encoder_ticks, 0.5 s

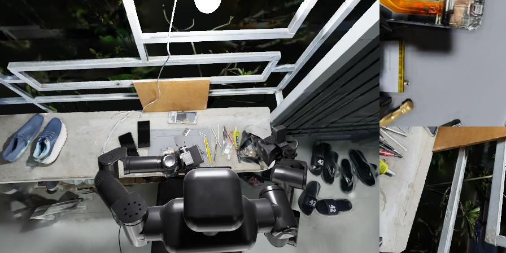R joints 27 -13 -27 -152 0 70 44, 362 -321 184, 78 25 -57, 30 -95 0, 105. L joints -50 40 -100 -123 139 -17 79, 250 57 2, 0 0 -100, 29 -96 0, 81. Camera 68 53 1216, 32 -2 -95, -7 -100 0
2354,1905,1743,317,2051,2845,2544,105,1475,2501,908,649,3627,1853,2949,81

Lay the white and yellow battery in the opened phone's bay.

2354,1905,1743,317,2051,2845,2544,105,1472,2502,909,642,3628,1852,2955,66
